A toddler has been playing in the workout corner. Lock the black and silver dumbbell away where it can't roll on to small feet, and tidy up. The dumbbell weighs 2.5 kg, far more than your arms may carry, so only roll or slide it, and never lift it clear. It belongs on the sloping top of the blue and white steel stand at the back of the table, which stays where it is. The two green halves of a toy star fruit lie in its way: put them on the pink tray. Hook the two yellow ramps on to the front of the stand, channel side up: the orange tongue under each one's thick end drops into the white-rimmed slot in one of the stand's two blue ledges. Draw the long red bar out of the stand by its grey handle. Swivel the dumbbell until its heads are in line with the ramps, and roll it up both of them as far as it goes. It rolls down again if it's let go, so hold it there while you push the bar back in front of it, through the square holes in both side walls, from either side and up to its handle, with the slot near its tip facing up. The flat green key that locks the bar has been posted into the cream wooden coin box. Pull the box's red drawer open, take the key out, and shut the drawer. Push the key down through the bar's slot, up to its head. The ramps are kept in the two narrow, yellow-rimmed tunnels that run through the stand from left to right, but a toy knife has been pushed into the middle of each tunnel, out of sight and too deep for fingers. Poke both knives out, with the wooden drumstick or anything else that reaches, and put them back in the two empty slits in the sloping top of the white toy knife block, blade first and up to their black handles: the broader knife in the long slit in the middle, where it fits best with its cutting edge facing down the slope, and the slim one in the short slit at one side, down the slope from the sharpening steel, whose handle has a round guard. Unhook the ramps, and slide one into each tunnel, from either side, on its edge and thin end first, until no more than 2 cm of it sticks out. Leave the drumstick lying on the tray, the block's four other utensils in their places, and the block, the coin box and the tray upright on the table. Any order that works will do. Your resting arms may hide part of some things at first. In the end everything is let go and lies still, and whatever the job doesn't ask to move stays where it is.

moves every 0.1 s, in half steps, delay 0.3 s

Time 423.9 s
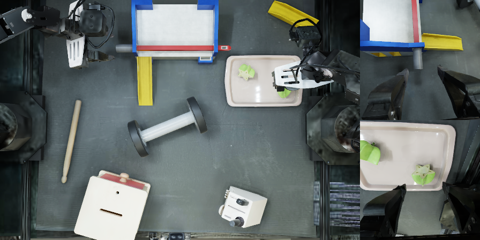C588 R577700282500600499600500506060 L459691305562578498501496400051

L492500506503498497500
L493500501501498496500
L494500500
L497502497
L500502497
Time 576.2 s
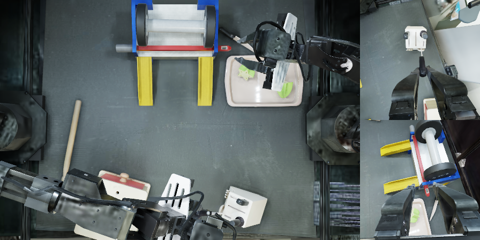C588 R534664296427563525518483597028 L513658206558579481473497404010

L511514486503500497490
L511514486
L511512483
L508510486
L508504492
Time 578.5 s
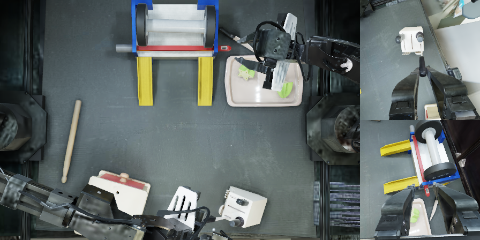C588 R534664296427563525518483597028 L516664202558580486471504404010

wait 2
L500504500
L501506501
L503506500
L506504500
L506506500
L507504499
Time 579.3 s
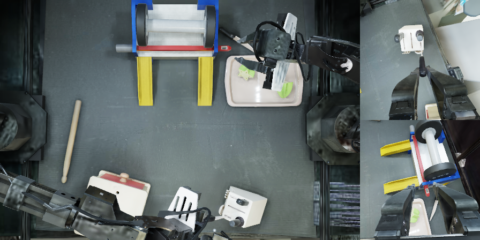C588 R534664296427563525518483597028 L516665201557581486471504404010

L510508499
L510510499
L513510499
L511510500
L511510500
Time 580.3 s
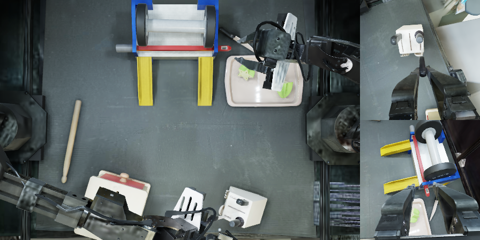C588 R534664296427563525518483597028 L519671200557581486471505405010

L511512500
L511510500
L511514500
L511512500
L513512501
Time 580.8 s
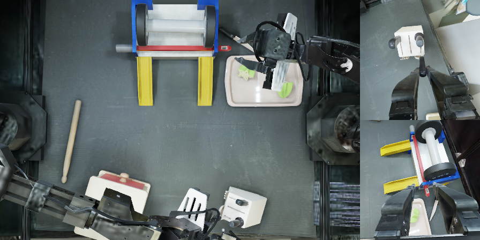C588 R534664296427563525518483597028 L521673199557581486470505405010

L513514501
L513512501
L511512503
L511512500
L513512501
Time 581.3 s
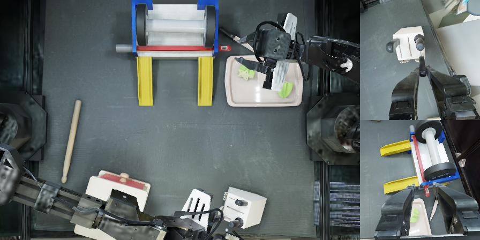C588 R534664296427563525518483597028 L523676198557581486470505405010

L513512501
L513510504
L513512501
L511510503
L513510504
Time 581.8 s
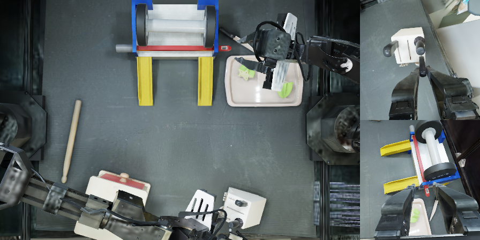C588 R534664296427563525518483597028 L525679197557581486470505405010

L508506506
L506502506
L503504506
L500500500500500500490
hold
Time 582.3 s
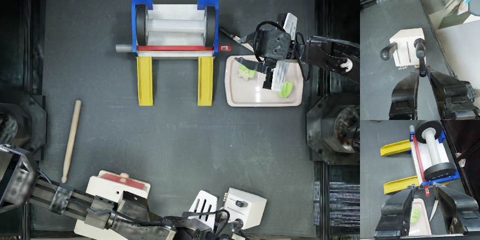C588 R534664296427563525518483597028 L527681197558580486470505405010

hold
hold
L501502504500500500514
L501500501500500500512
L501500501500500500509
hold
L501496501
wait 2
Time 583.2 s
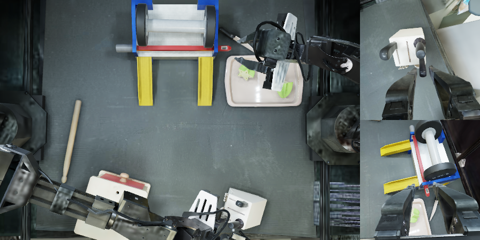C588 R534664296427563525518483597028 L527681196557581486469505405021

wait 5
R504502510497506500500 L494488503
R508504517494508500500 L489478506
R511504525492510500500 L482470507501500499500
R511504528490512501500 L477462508
R510504527490510501500 L476462510503502497500
R507502524492510500500 L475468508
R508508525490510499500 L480468514507504496507
R508514528487512499500 L484472518511508494507
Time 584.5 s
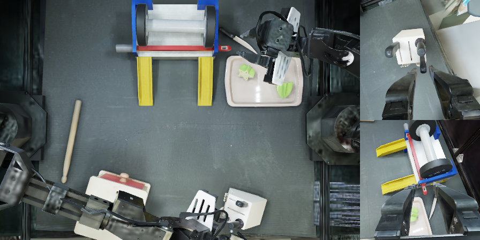C588 R536665301428564526524488596028 L525676198558580486470506405021

R510516530484512499500 L486472523516510493500
R511516528483512500500 L487474524517512492500
R508512523486510500500 L489478520513508493500
R507514521489508500500 L490482518511508494500
R507518518487508499500 L493488518514508494500
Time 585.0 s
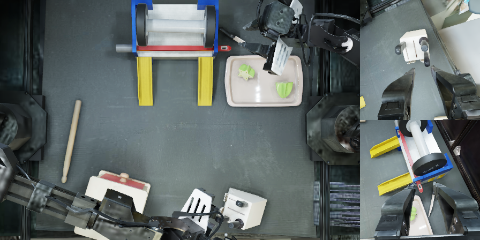C588 R538668306431568526532496595028 L523670201561578489464515408027

R508524520486510497500 L493488521514510494500
R507524521486510497500 L493488518514510494500
R508524520486508497500 L493488521514508494500
R507522518486508497500 L494490523514508494500
R506526517486508497500 L496490521516508496500
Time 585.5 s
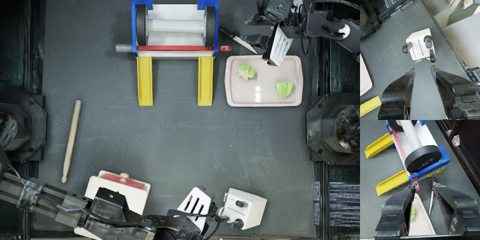C588 R540673311434571524538504592028 L522667204564576492458525413027

R504528516486508497500 L496492521514506497500
R506528514486506497500 L494494523514506497500
R507526516487506499500 L493494524513506496500
R506522514490506499500 L494494520511506497500
R504524513489506497500 L496496521511506497500
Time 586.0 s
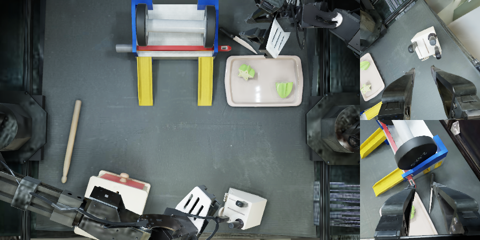C588 R541680314437575520543512590028 L523665207566575495454536419027

R504528510490504496500 L496494521511504497500
R504528510490504496500 L496498524511504497500
R504530510489504497500 L496496524511504497500
R503530508489504497500 L497496523511506497500
R504530510489506497500 L497496523511506497500
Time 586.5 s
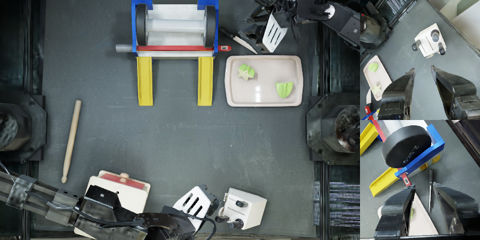C588 R542686317440578516546518587028 L522664209568573498450544425027

R504524507490504496500 L496496521511504497500
R503524506492502497500 L494498520510502499500
R504526507492502497500 L494498520510504499500
R506530506490502496500 L494500520513504499500
R504528507490502496500 L496496521513506499500
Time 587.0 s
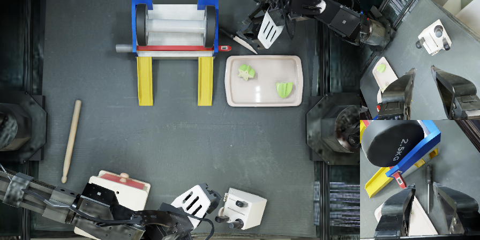C588 R542693319443581512550523584028 L522663212570572500448551431027

R503528506490502496500 L496498521513504499500
R504530504490502496500 L496496521510504499500
R506530506492502497500 L496498521510504499500
R504518504494502497500 L497496528520510497500
R504506501 L496496538530514496500
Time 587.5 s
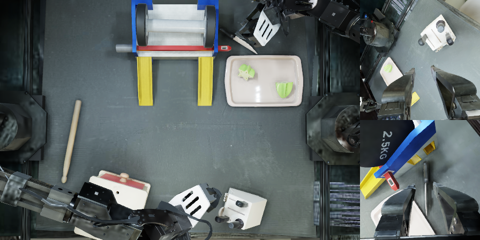C588 R543700320446584506552527581028 L522663214571571503445557439027

L494498534524510496500
R500494500 L496498535525512497500
R501496499 L496496538528514497500
R500496500 L497498534523510497500
R501496499 L496500535524510499500
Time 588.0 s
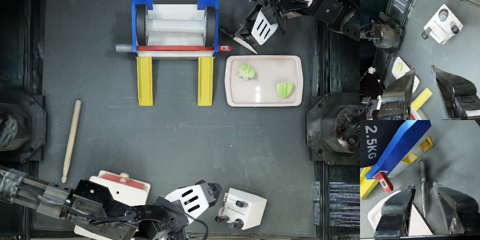C588 R543703320447585505553529580028 L522661218573568507442568455027

L494498537531514500500
R500494503 L494500531525510500500
R501496501 L496500535525510500500
L496500538530514499500
L494502534523510500500
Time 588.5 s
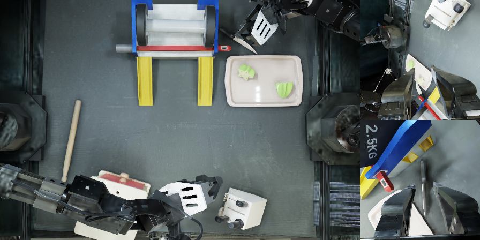C588 R543703320447585504553529580028 L522660224575564512439576478027

L494502534525510500500
L494502537530514501500
L494504531524510501500
L494504537524510501500
L494504537528510503500
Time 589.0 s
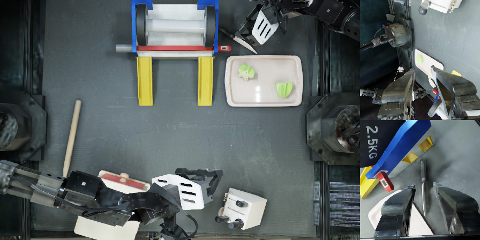C588 R543702320447585505553529580028 L522659229578561517438579501027

L494504534525508503500
L494504531524508501500
L493508533524508504500
L493506533524510504500
L493506530517506503500
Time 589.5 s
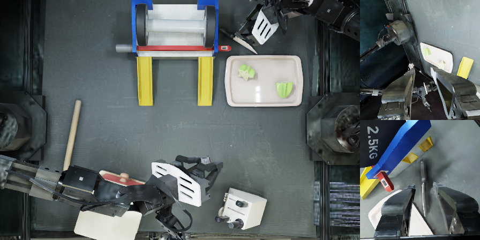C588 R543702320447584505553529580028 L522659234579558521439576521027

L493506527516504501500
L494508525517504503500
L494508525516504504500
L493510527516504504500
L493510524513502504500
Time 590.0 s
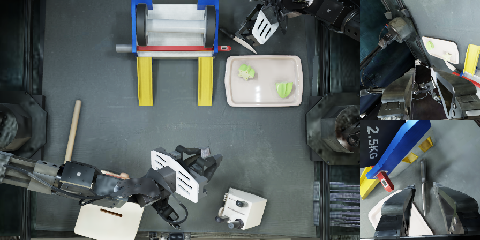C588 R543702320447584505553529580028 L522659238580555524440571536027

L494506523511502503500
L493508521510502504500
L493508521508502503500
L493508521508500503500
L493510521510500501500
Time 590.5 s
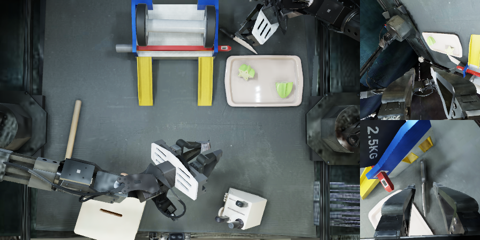C588 R543702320447584505553529580028 L522658241580554525441567545027

L493508521511500503500
L494510520510502504500
L493508521510502504500
L493512521508500503500
L493510521508500503500
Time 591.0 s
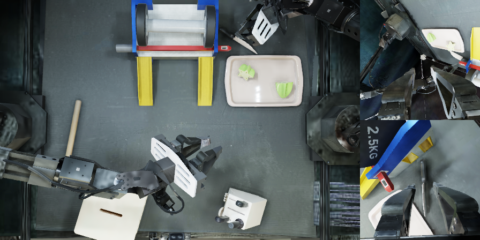C588 R543702320447584505553529580028 L522658243581553527442563551027

L493510518508500503500
L492510517506500503500
L493510513
L493512513
L493510510
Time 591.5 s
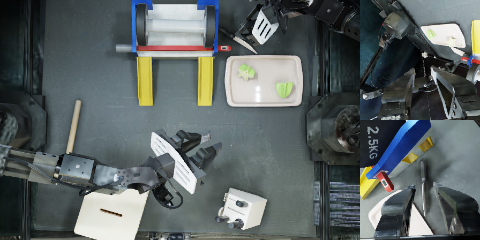C588 R543702320447584505553529580028 L522658245581552528443560556027

L492510511
L494508511
L497502506
hold
hold
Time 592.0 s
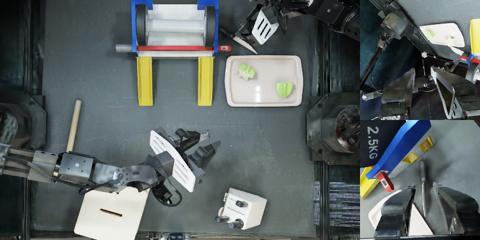C588 R543702320447584505553529580028 L521659246581552528442559556027

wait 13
R496508501500500500496
R493516501
R490520501
R490524499
R490522499
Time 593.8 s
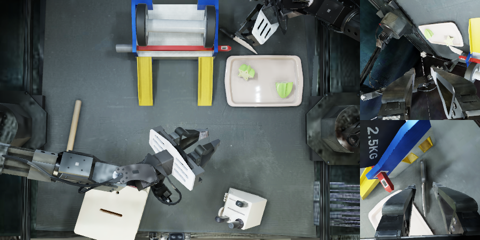C588 R543703321447584505553529580025 L521659247580552529442559556027

R489522497
R487520496
R489518494
R490516496
R489514494
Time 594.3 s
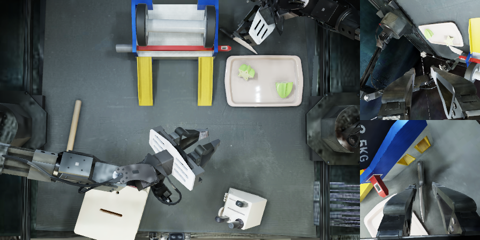C588 R542707321447584506554529579025 L521659247580552529442559556027

R490514496
R489516494
R487512496
R490514496
R487512496
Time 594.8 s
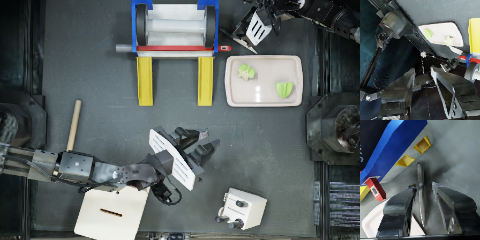C588 R541709322447584506554529579025 L521659247580552529442559556027

R489514494
R489514494
R489512494
R490512496
R492510494
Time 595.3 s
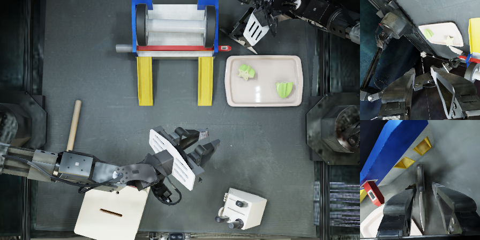C588 R540710322447584506554529579025 L521659247580552529442559556027

R493506496
R494504494
R494506494
R494506494
R496506493
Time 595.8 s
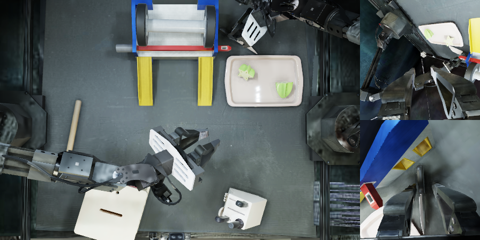C588 R539711322447584505554529579025 L521659247580552529442559556027

R496502496
hold
hold
hold
hold
R500498503501502501475
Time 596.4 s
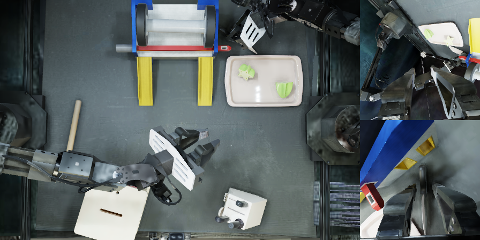C588 R539712321447585505553529580025 L521659247580552529442559556027

R501500501500500500475
R501500501500500500488
R501500499500500500491
R503500500500500500491
R501500499500500500491
hold
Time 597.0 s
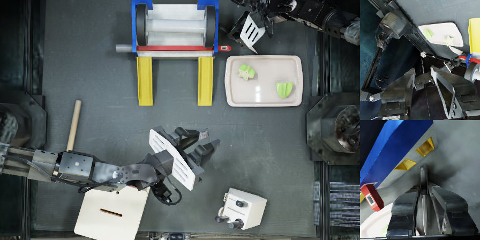C588 R538712321446584505553529580010 L521659247580552529442559556027

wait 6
R514458503
R527414510
R537382511
R542372514
R542370511
R542372509
R527412510
R513456510
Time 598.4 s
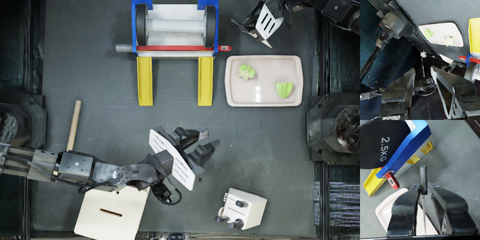C588 R546691321447585504553530579010 L521659247580552529442559556027

R501484510
R500490508
R500490511
R500488511
R500492508
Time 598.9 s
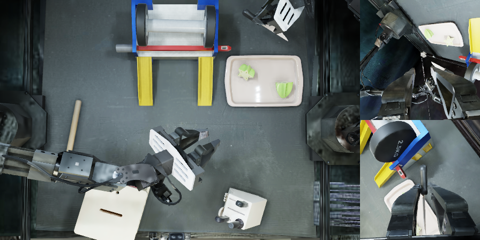C588 R549681321447585503552530580010 L521659247580552529442559556027

R500494506
R500496503
hold
hold
hold
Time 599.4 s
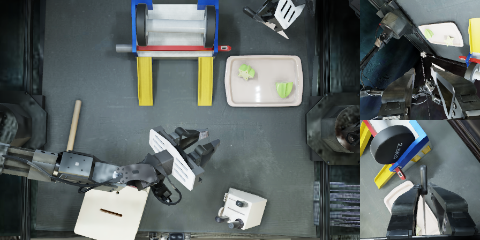C588 R549680322447584505553529580010 L521659247580552529442559556027

hold
R494504489497494500491
R477506455490480504491
R453512408482458507491
R436512360470436513491
R429510316462420518491
R437496292456410527491
R452480285453410532491
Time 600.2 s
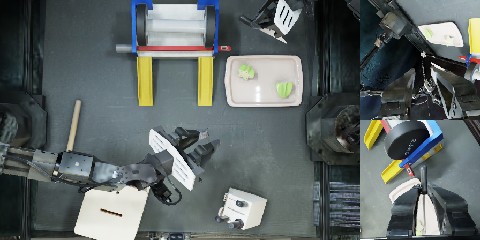C588 R544680311444582488535537586010 L521659247580552529442559556027

R468466289450412538491
R483456310452420542491
R497452339455434540491
R506456378462450532491
R507472419472468520491
